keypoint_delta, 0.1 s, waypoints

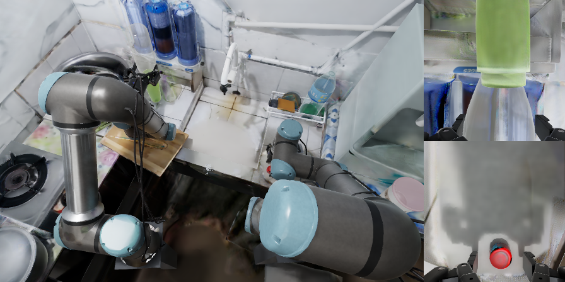R 260 962 431, 0 100 0, 9 0 -100, 61. L -281 758 834, 17 -1 99, -99 0 17, 88. Camera 986, 1 86 51, 100 -1 0

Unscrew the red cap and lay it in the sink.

R500473500500501504500501495 L495506474501501500501503499
